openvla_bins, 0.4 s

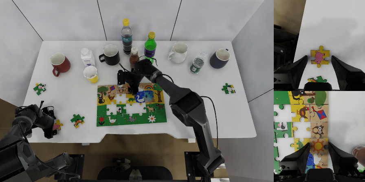R -38 -20 909, -30 39 87, -6 -92 39, 55. L -410 174 834, -1 40 91, -34 -86 38, 73. Camera 850, 0 -40 -92

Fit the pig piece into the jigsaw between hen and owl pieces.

128 128 128 128 128 128 124 128 128 128 128 127 126 126
